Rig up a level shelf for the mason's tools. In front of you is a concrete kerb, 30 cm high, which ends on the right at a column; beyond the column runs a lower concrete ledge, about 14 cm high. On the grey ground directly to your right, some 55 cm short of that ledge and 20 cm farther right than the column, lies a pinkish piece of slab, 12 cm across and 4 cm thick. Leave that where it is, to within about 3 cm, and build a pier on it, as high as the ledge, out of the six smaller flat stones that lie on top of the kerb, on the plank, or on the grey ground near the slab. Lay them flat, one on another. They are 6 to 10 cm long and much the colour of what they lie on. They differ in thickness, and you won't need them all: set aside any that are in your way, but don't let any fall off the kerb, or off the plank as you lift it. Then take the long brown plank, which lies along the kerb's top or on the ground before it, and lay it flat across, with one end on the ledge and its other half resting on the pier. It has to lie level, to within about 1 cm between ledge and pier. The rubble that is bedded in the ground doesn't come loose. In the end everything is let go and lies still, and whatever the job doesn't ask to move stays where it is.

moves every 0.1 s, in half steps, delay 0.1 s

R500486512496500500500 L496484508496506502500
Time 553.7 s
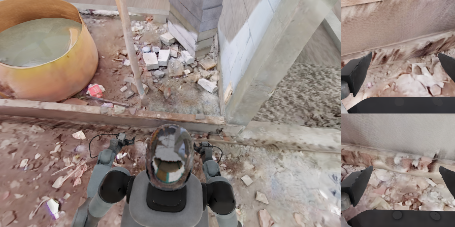C559 R568818377495557582600500506092e583764228 L429816391529555578593502464093e401756246

R500470524494500500500 L492470514492514504500
R502450540496500500500 L486442530488522506500
R504450540494500500500e526516554 L482436534484526508500
R504448542494500498500e614480580 L476430544486530512495e396430602
R502448544494498496500 L474442544484532514495e398410612
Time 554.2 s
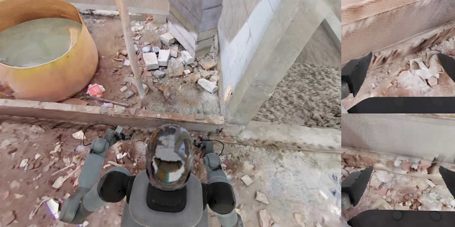C559 R569810384495564577600502505092e591764240 L427804397540566563584501445092e386748261

R502452544492494494500 L472454544484530514495
R498454546490496498500e618438618 L472460544484528514500
R504454548490498496500e598434618 L470468542486528514500e454414608
R506454550492498494500 L466472544488526514500e472428602
R506460554490498496500 L466482542488526514500
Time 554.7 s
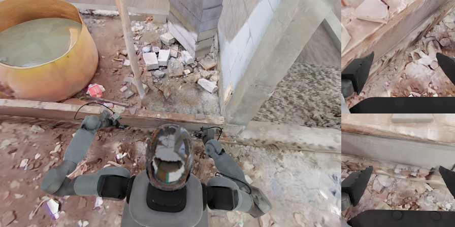C559 R569799395494571570600501507092e619750268 L421793407546579541565502424088e371729289

R506464558486498498500e552424616 L470482546488526514500
R512464562486498496500e544414618 L470482550490524514500
R514464564488498494500 L470482552492526514500
R512476564486498494500 L468484554492528516500
R514484566484500496500e510408604 L466486558492528516500e540472606
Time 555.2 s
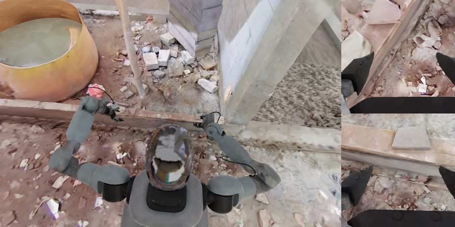C559 R568792409493580559600502509092e627732295 L414789419542588521541502409088e377724314

R518488566484500494500 L466492560492528516500e546462606
R518488566486500494500 L458496560494530520500
R510494560486500496500 L462498558494528518500
R512500556486500496500e478404580 L466500554496526516500
R512500534492500496500e486426550 L464502542496520514500
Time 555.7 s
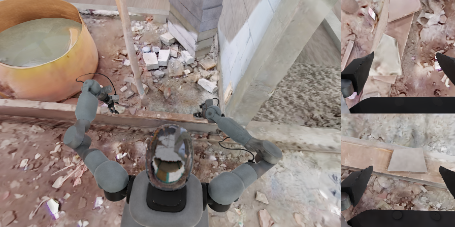C559 R568791422493588546599502510092e626713315 L407788434531595506512502401088e389716338

R516496516 L468502532496514512500
R506502500 L476502516498506508500
L488500504
L494500500
hold
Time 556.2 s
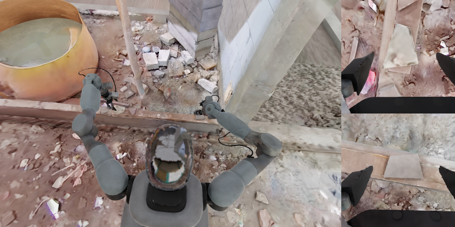C559 R570790424495589546600500509092e624706320 L403789438526596502506501400088e397709348

hold
hold
hold
R500522502500504500500 L506522502
R500546504500508500500 L508546502
R500562502498506500500 L510558498
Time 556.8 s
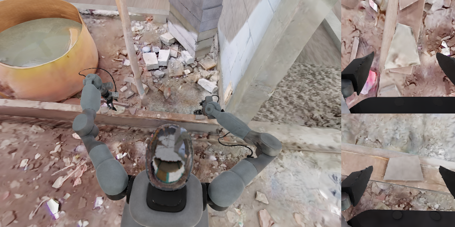C559 R570792425496588547600501507092e624706321 L403791438526596503505502400088e398709348

R502560504498504500500e486496520 L508556498
R502550506e486486522 L508548500
R504542508 L508544498
R504522506500500498460 L502526498500498500460
R502510500500502500460 L498510498500498500460
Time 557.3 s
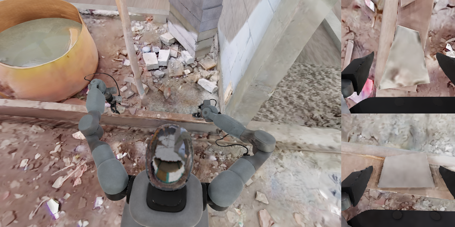C559 R570805427497589546600501505084e621707325 L406803438527596503506501400080e402714350

R500502500500500500460 L498502500500498500460e498490502
R498502498500500500460 L498500500500500500460e500490502
R498502498500500500460 L494502498500500502460
R498502498500500500460 L496500500500498500460
L500500500500500500460
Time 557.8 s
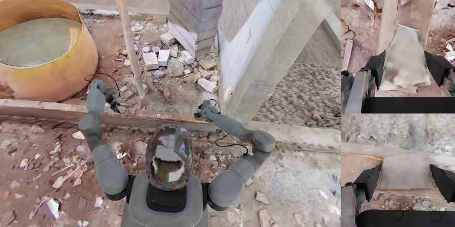C559 R570805427497589546600501504072e621707325 L406803438526596503506501400056e401713349

R498474498 L500474500
R498446498 L500446500
R498424506e508452500 L502426506
R500420510e508444502 L506424506
R502450506 L508454504
